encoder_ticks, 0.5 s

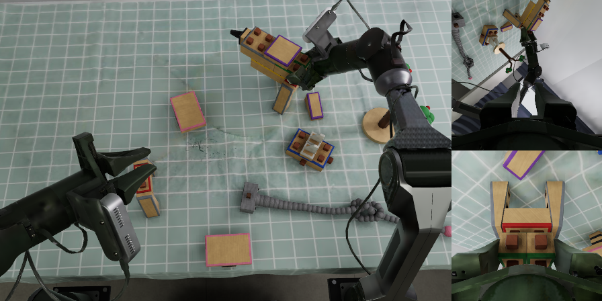R joints -1 120 -99 37 55 -70, 504 -197 122, 38 47 -79, -79 62 -1, 63. L joints -24 47 -56 -39 45 89, 198 100 344, 58 -72 -38, 69 18 70, 20. Camera 3 -12 856, 38 -1 -93, -3 -100 0
2042,3409,927,2469,2673,1255,63,1774,2584,1411,1605,2557,3063,20

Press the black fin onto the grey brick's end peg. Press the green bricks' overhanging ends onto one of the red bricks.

2036,3419,938,2464,2664,1247,21,1774,2584,1411,1605,2557,3063,20
